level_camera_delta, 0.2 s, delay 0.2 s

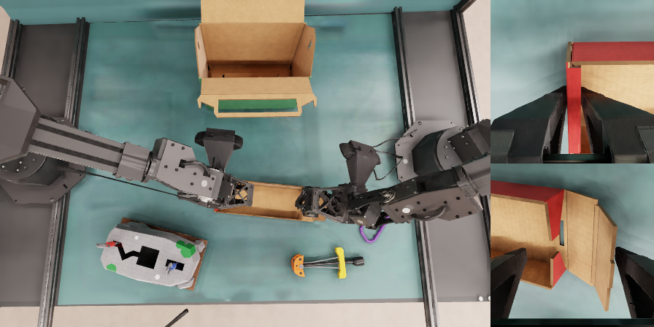R 168 640 31, -40 91 7, 91 40 -10, 66. L -47 662 54, 0 100 1, 100 0 -10, 8. Camera 681, 2 98 19, 100 -2 0

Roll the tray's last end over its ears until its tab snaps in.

R475509504499500492488 L497503500500500501492
